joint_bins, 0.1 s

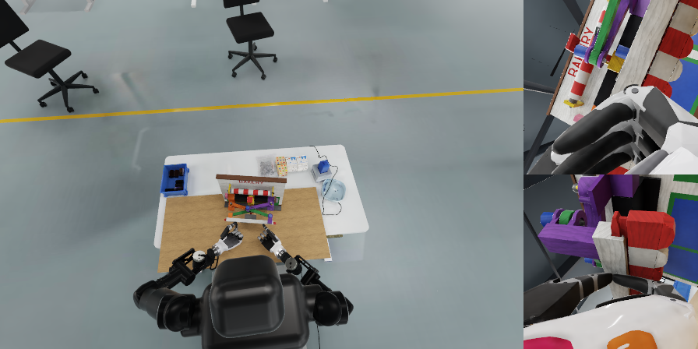R joints -2 -8 46 91 6 -13 4, 368 -36 155, 75 48 46, 48 10 -87, 0, tips -23 132 185, -25 158 191, -32 130 140, -50 131 137, -69 135 136. L joints -15 25 -28 -85 -50 -3 7, 383 97 153, 87 -35 35, 20 -41 -89, 0, tips 24 135 185, 25 161 191, 33 132 138, 50 134 137, 68 137 134. Camera 8 -25 1314, 49 -1 -87, -2 -100 0

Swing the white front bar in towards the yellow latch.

128 128 128 128 128 128 128 0 128 128 128 128 128 128 128 128 128 128 128 128 128 128 128 129 129 128 127 128 128 128 0 128 128 128 128 128 128 128 128 128 128 128 128 128 128 128
